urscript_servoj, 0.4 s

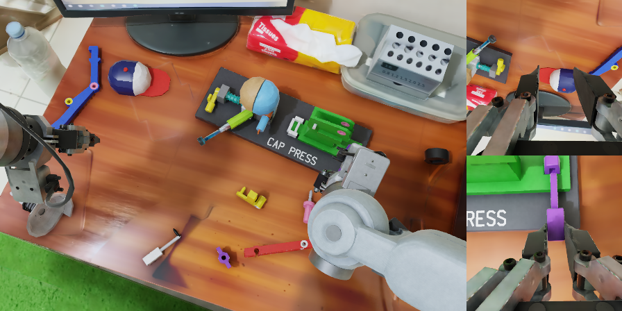R joints 26 54 -85 108 135 5 64, 509 -118 45, 50 -5 -87, -11 -99 -1, 13. L joints 122 3 -94 -130 22 -30 67, 385 292 208, 37 -8 -93, -19 97 -16, 30. Camera 240 4 842, 29 10 -95, 32 -95 0
servoj([0.4572, 0.9366, -1.4764, 1.8769, 2.3536, 0.0915, 1.1151]) # right
rq_move(218) # right
servoj([2.1300, 0.0503, -1.6379, -2.2706, 0.3897, -0.5154, 1.1726]) # left
rq_move(171) # left

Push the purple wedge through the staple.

servoj([0.4511, 0.9397, -1.4797, 1.8685, 2.3486, 0.0925, 1.1085]) # right
rq_move(255) # right
rq_move(169) # left
